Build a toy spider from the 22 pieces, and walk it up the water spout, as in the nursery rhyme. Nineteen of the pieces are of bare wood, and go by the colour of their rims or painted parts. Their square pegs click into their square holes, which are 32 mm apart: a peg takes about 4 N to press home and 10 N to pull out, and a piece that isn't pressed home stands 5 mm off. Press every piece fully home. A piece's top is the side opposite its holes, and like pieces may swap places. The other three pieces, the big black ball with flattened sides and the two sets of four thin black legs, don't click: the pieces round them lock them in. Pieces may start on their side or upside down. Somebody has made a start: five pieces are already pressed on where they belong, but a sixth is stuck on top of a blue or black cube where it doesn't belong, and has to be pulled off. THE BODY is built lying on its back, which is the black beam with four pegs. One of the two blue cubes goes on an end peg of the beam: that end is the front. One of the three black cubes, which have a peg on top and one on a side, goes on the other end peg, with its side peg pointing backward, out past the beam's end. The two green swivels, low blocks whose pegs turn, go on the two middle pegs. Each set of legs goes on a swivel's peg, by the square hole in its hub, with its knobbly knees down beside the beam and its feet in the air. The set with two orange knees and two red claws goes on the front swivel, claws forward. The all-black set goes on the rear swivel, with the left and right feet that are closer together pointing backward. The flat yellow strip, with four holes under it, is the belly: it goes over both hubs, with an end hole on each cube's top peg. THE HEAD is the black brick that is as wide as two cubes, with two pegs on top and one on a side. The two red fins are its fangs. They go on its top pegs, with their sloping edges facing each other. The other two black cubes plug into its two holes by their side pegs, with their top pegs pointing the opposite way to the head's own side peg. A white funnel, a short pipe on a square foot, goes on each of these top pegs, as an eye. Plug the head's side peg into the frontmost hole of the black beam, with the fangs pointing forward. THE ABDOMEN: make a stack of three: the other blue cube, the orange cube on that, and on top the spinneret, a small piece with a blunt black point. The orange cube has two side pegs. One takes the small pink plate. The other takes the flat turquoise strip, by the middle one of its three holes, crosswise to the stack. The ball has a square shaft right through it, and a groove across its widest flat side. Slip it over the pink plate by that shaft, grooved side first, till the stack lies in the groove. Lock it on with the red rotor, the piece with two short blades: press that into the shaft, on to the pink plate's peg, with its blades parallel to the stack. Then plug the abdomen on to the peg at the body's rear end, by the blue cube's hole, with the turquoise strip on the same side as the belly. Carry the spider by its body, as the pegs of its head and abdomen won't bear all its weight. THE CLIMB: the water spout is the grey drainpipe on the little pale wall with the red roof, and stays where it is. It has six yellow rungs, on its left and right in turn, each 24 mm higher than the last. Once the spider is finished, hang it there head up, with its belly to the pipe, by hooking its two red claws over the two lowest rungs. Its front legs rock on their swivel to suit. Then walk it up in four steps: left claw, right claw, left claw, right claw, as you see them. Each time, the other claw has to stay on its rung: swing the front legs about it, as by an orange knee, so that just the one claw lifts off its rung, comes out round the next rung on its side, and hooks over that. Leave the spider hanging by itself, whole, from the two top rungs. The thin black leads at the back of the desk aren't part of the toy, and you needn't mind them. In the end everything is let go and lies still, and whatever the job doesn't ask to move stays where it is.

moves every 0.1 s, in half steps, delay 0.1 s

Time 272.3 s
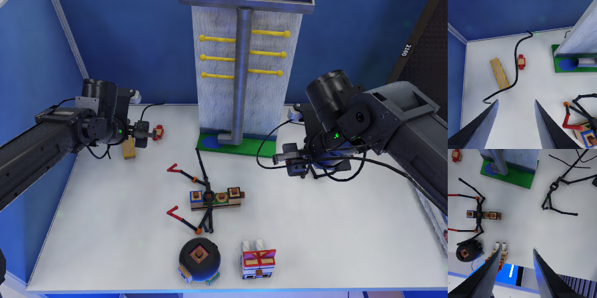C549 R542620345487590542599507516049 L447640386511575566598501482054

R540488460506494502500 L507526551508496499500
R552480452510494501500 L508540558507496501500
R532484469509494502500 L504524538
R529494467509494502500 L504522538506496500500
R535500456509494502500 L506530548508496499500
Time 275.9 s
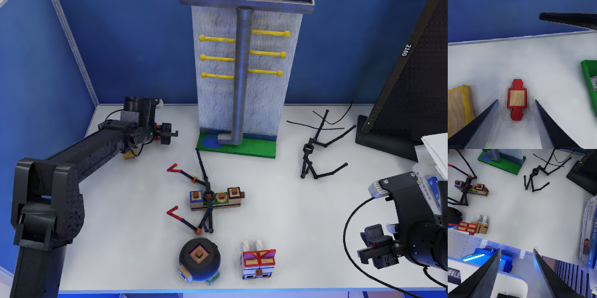C549 R567623312484580558597501525049 L452669416509569572599501487054

L500512503
L500512503
L500512506
L500514506
L500512503
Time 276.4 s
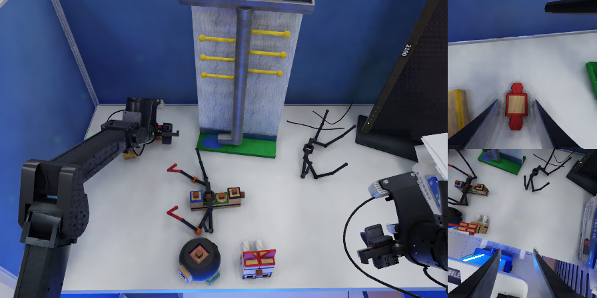C549 R567623312484580558597501525049 L452671418508569572599501487054

L500508500
L500504497499500502460
L500504497499500502460
L500504497499500502461
L501504496500500500471
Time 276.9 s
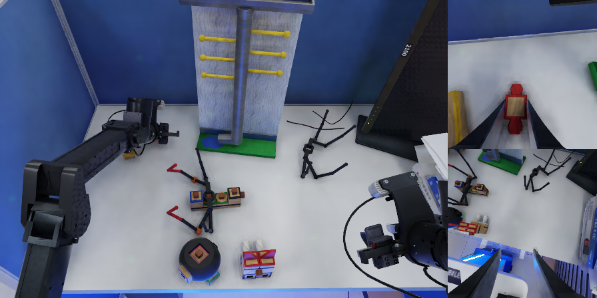C549 R567623312484580558597501525049 L452672419508569572599501487030

L500504497500500500471
L501504498499500502471
L501504498
L500504497
hold
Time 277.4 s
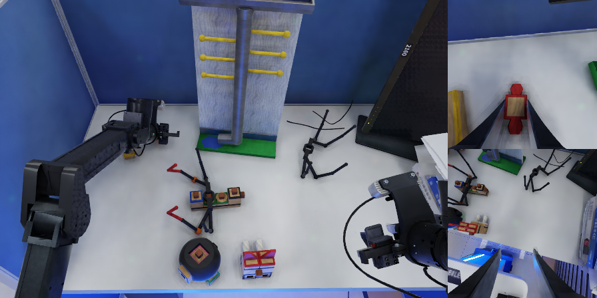C549 R567623312484580558597501525049 L452672418508569572599501487030

hold
L500482497
L500460497
L498436477498504499490
L496412462501506498490
L495402445507508498490
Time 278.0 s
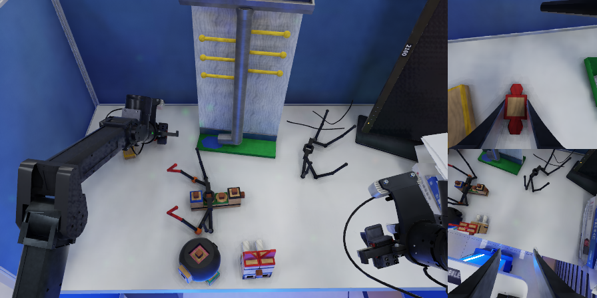C549 R567623312484580558597501525049 L451667415508572569599502486030

L492408430506510500490
L492426433504510498490
L493434441507508498490
L493448447504506498490
L493454444504506498490
